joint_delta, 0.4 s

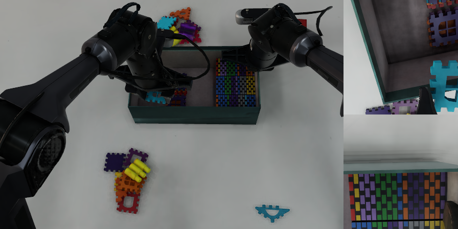R joints 30 130 -101 -13 54 38, 448 -91 77, 24 -1 -97, -1 -100 0, 2. L joints -26 113 -84 -2 64 -14, 349 130 131, -1 -4 -100, -19 -98 4, 47. Camera -12 24 856, 40 9 -91, 3 -100 -8

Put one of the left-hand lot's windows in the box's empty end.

R500500500500500500498 L461627415533465349489
